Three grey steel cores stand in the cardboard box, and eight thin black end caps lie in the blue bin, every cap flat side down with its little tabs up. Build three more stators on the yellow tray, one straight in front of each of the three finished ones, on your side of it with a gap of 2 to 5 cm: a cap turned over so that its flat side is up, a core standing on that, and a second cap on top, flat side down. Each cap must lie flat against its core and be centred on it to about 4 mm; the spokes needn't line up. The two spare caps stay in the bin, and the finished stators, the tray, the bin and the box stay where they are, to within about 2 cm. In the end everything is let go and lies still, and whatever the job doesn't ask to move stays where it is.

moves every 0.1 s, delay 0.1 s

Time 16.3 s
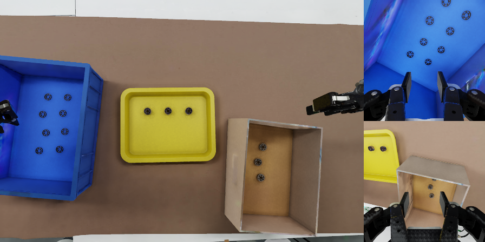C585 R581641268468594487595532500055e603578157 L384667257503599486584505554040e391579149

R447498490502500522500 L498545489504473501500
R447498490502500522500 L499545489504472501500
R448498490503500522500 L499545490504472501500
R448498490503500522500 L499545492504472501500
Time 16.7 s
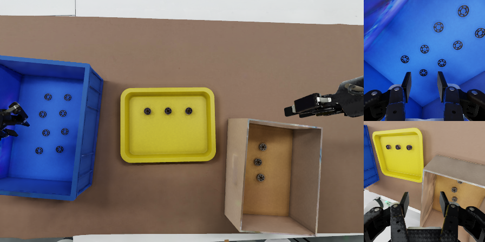C585 R566641266449585487586552499055e602578156 L383681256503599490567506574040e391579148

R448497490503500522500 L499546493504473501500
R448497490503500522500 L499541495504473500500
R448497490503500522500 L499537496504473500500
R449497490503500522500 L499529497503472501500
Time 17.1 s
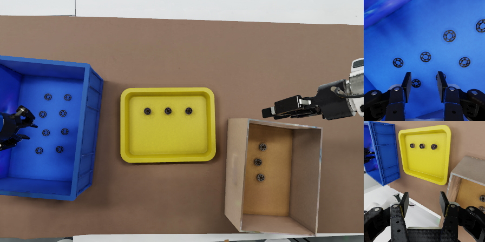C585 R552641265434574486575567499055e602578156 L383693254502600494548504587040e391579149

R449497490503500522500 L500523498503472501500
R450496491503501522500 L500517499503473501500
R450496492503501521500 L499513499503475501500
R450497493503501521500 L498512499503478501500
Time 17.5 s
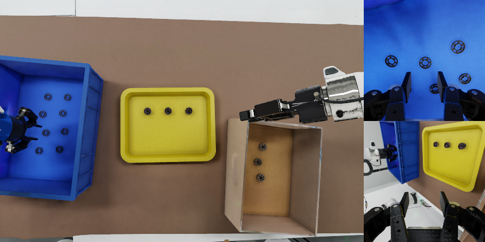C585 R535640263418556486557582499055e601578156 L383700254502600497520503598040e391579150

R450497494502501521500 L497511498503480502500
R450498495502501522500 L497511498502483502500
R450500497502501522500 L497511498502486502500
R450501499502501522500 L496511499501490502500
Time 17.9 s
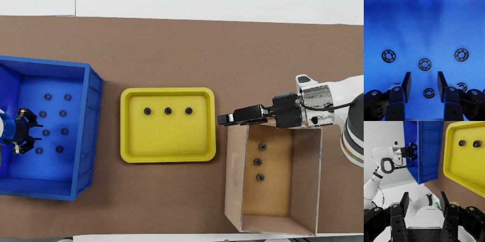C585 R521639260408537486538593499055e599578157 L383703254502600499502501600040e391579151

R450502499502502521500 L495512499501493502500
R450501500502502520500 L494509499501495502500
R450500500502502519500 L494507499501497502500
R450500500502502517500 L494504499
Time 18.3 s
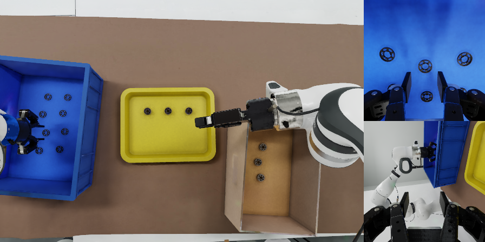C585 R508640259403520486521598499055e597579161 L383705254502600499497501600040e391579152

R450499500502502515500 L494502499
R451500500501502513500 L495502499
R452499501501502511500 L495502499
R466498503502502507500 L496502499
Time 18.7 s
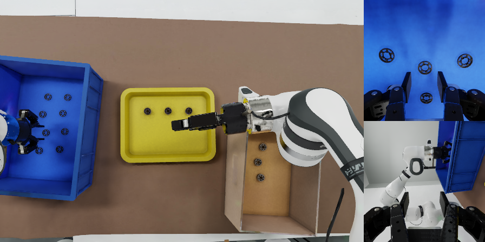C585 R493640257401506486507600498055e594581165 L383705254501600499496501600040e391580152

R470497505502502505500 L496501499
R473495507502502505500 L496501499
R479494508502502504500 L497501499
R479495507502502503500 L497500499
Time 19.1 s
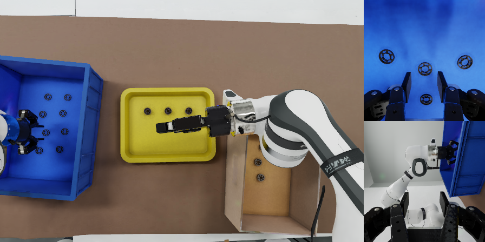C585 R485641256401502486503600498055e591582168 L383705254501600500496500600040e391580152

R480496507502502503500 L498500499
R481496507502502502500
R482497506502502502500
R483497506501502502500
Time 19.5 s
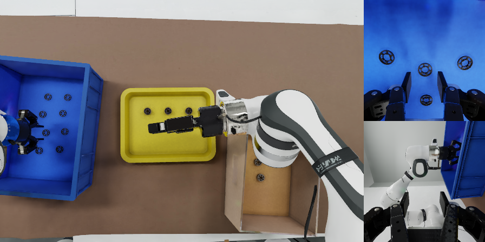C585 R481640255401502485502600499055e590583169 L382706254500600500496500600040e391580152

R484496506501502503500
R485496507501502503500
R485497507501502502500
R485497507501502502500
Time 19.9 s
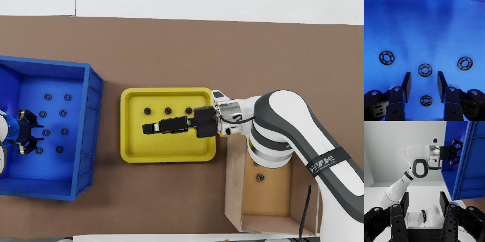C585 R478640255401502485502600499055e589584169 L382706254500600500496500600040e391580152

R484496506501503502500
R487496506501503502500
R490496506501502502500
R492496507501502502500
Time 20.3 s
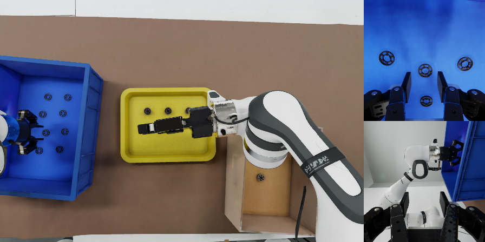C585 R475641255401502485502600499055e589584170 L382706254500600500496500600040e391580152

R494496507501502503500
R494496507501502502500
R494496507501502502500
R494496507501502502500
R494496507501502502500
R495497506501502502500
R495497506501502502500
R495497505501502502500
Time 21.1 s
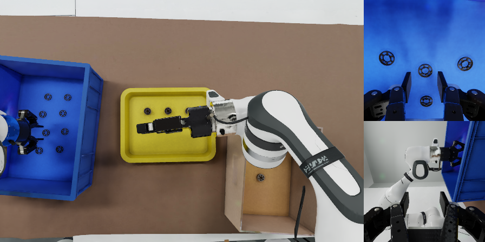C585 R475640255401502486502600499055e588584170 L382706254500600500496500600040e391579152

R496498505
R496498505
R496498504
R496498504
R496497504
R496497504
R496497504
R496498504
R496498504
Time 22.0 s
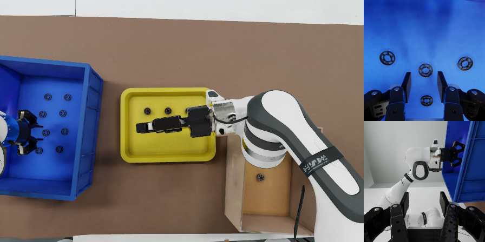C585 R474640256401501486501600499055e588584170 L382705254500600500496500600040e391579151

R497498503
R498499503
R498499503
R498499503
R498498503
R498498503
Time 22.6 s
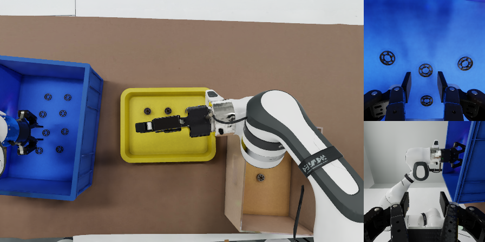C585 R474640256401501487501600499055e588584170 L382705254500600500496500600040e391579151

R498499502
R499499502
R499499502
R499499502
R499499502
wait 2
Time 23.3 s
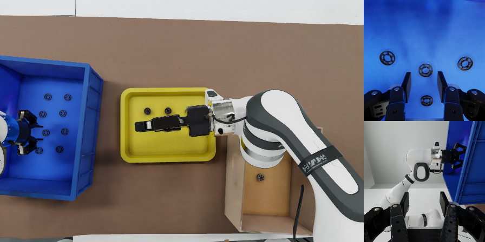C585 R473640256401500487500600499055e588584170 L382705254500600500496500600040e391579151

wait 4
L500504500
L500507501
L501509501
L501511501
L501512502
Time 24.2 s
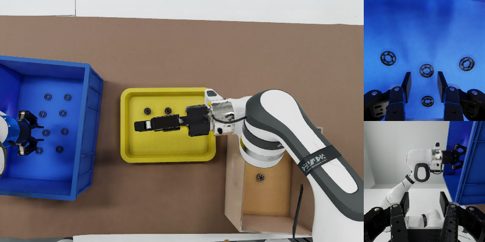C585 R473640257401500487500600500055e588584170 L382706253500600500496500600040e391579152

L501513503
L501514504
L501515505
L501516505
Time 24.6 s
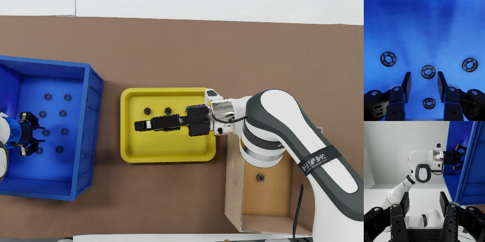C585 R473640257401500487500600500055e588584170 L382708253500600500496500600040e391580152

L501516505
L501514505
L501511505
L500509506
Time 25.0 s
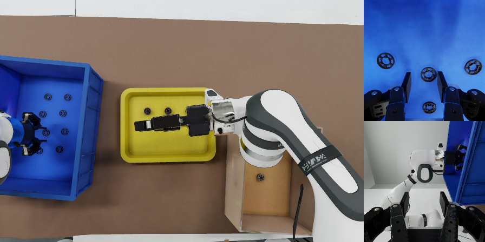C585 R473640257401500487500600500055e588584170 L383710253500600500496500600040e391580154

L500509507
L500508507
L500508507
L500507506
